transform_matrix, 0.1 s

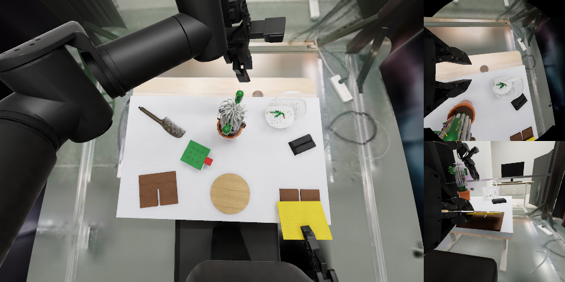R -18 -253 56, 91 12 -41, -40 -4 -91, 4. L 492 -48 166, -3 -36 -93, -98 17 -3, 42. Camera 152 43 729, 19 4 -98, 3 -100 -3
right matrix: 0.129 -0.405 0.905 -0.018 -0.992 -0.043 0.122 -0.253 -0.010 -0.913 -0.407 0.056; gripper: 0.004
left matrix: -0.172 -0.985 -0.033 0.492 -0.916 0.172 -0.363 -0.048 0.363 -0.032 -0.931 0.166; gripper: 0.042

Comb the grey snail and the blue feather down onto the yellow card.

right matrix: 0.153 -0.390 0.908 -0.003 -0.988 -0.046 0.147 -0.251 -0.016 -0.920 -0.393 0.083; gripper: 0.000
left matrix: -0.234 -0.971 -0.038 0.510 -0.927 0.235 -0.294 0.017 0.294 -0.033 -0.955 0.150
